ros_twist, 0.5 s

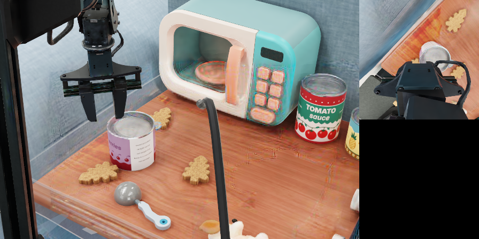R 271 171 88, 1 0 -100, 75 -67 1, 24. Camera -163 -275 495, 66 49 -57, 60 -80 0

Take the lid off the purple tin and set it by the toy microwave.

twist: {linear: {x: -0.001, y: 0.001, z: -0.013}, angular: {x: 0.01, y: 0.00, z: 0.00}}
gripper: {position: 0.024}
